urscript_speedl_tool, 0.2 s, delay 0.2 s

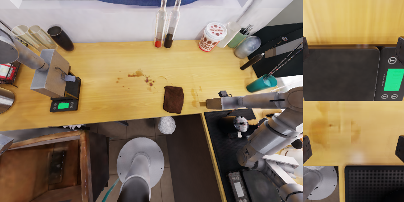R 343 497 157, -4 96 26, 100 1 10, 94. L -366 492 224, 0 100 0, 10 0 -100, 94. Camera 556, 5 95 32, 100 -5 0

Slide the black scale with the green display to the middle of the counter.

speedl(in_tool([0.000, 0.000, 0.000, 0.00, 0.00, 0.00]), a=5) # right
rq_move(0) # right
speedl(in_tool([-0.373, 0.015, -0.012, 0.00, 0.00, 0.00]), a=5) # left
rq_move(0) # left
